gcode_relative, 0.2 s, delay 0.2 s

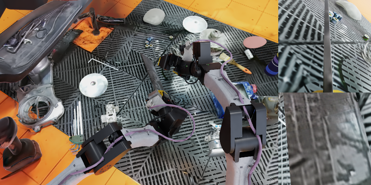R 564 -116 129, 48 65 -59, 16 -72 -67, 94. L 468 -83 64, 96 26 -10, 27 -77 58, 4. Camera -2 -22 854, 51 3 -86, 6 -100 0

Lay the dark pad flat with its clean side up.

T1 G91 G1 X-9.7 Y-21.2 Z5.9 A-4.7 B-1.2 C-0.9 S94.4
T2 G91 G1 X0.3 Y0.6 Z7.8 A5.3 B1.2 C-0.2 S0.0
